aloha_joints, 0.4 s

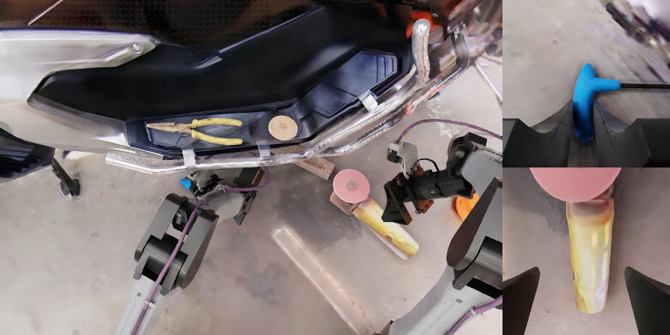R joints -36 117 78 -54 -32 -67, 314 -400 120, 28 46 -84, 54 -80 -26, 86. L joints -36 155 103 -25 -71 -80, 482 86 19, 61 72 -32, 77 -63 5, 20. Camera 54 -12 899, 47 -7 -88, -14 -99 0
[-0.622, 2.707, 1.803, -0.444, -1.233, -1.388, 0.23, -0.631, 2.040, 1.363, -0.943, -0.567, -1.170, 0.99]

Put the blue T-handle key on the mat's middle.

[-0.645, 2.668, 1.748, -0.476, -1.248, -1.442, 0.00, -0.631, 2.040, 1.363, -0.943, -0.567, -1.170, 1.00]
